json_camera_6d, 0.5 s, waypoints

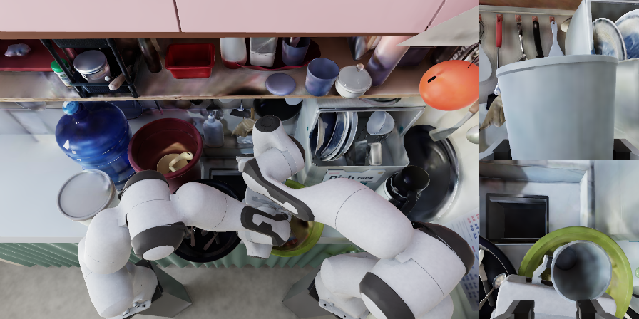R 101 47 1011, 9 52 85, 100 -4 -8, 31. L 135 105 1116, 26 -83 49, 96 27 -5, 64. Camera 1233, 0 -51 -86
{"right": {"position": [0.101, 0.047, 1.011], "rotation": [0.004, -0.855, 0.519, 0.996, -0.042, -0.077], "gripper": 0.031}, "left": {"position": [0.135, 0.105, 1.116], "rotation": [0.092, -0.485, -0.870, 0.962, 0.267, -0.048], "gripper": 0.064}}

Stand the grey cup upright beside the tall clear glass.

{"right": {"position": [0.104, 0.073, 1.077], "rotation": [0.000, -0.861, 0.509, 0.997, -0.042, -0.072], "gripper": 0.032}, "left": {"position": [0.135, 0.104, 1.115], "rotation": [0.092, -0.486, -0.869, 0.962, 0.267, -0.048], "gripper": 0.060}}
